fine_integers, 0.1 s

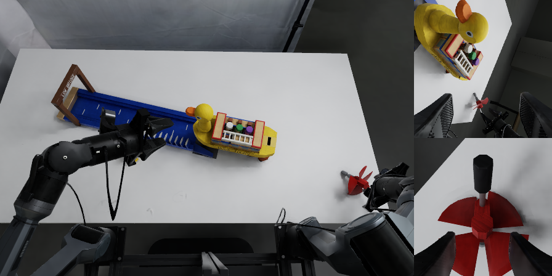R 145 -522 105, 24 -20 -95, -70 64 -31, 46. L 235 93 302, 45 -74 -50, 38 -35 86, 59. Camera -6 2 851, 38 -2 -92, -1 -100 2
14450,-52249,10450,-11984,27130,-4247,4648,23549,9254,30235,19772,7133,2451,5892

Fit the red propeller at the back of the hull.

14554,-52337,10081,-12056,27118,-4323,4584,23536,9230,30251,19769,7134,2446,5932
